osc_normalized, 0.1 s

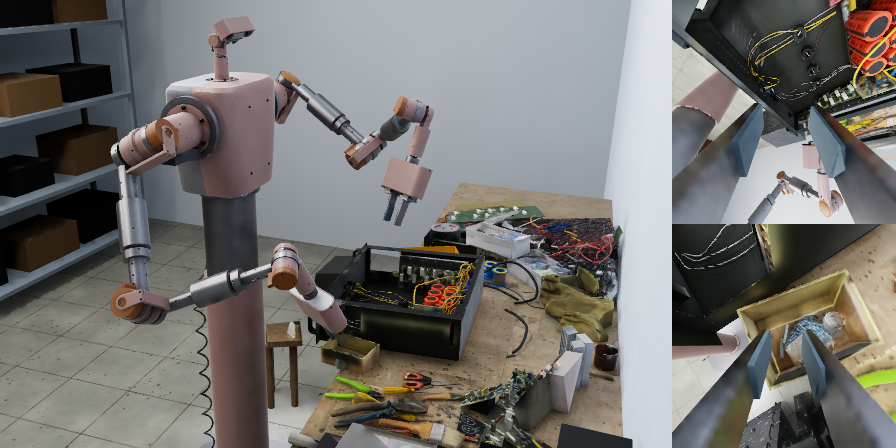R 453 -320 62, 26 42 -87, 84 -55 -1, 26. L 495 4 261, -22 -30 -93, 81 -58 0, 38. Camera 941 -1678 879, -32 88 -34, 94 34 0

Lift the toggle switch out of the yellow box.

[0.005, 0.012, 0.102, 0.003, -0.001, 0.005, 0.33, 0.000, 0.000, 0.000, 0.000, 0.000, 0.000, 0.02]
